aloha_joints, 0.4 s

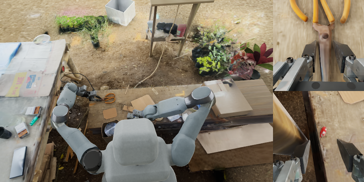R joints 41 53 -101 124 85 -21 5, 316 51 62, 9 57 -82, 99 -16 0, 45. L joints 159 46 -90 -40 -59 -22 73, 575 300 11, 0 -63 -77, -100 0 0, 26. Camera -88 -4 1252, 50 -3 -86, -8 -100 -2
[2.780, 0.810, -1.564, -0.702, -1.031, -0.381, 1.276, 0.26, 0.723, 0.933, -1.762, 2.169, 1.475, -0.374, 0.091, 0.45]

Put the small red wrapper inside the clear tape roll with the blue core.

[2.579, 0.647, -1.475, -1.047, -0.950, -0.198, 1.158, 0.98, 0.592, 1.069, -1.758, 2.040, 1.448, -0.323, 0.127, 0.46]
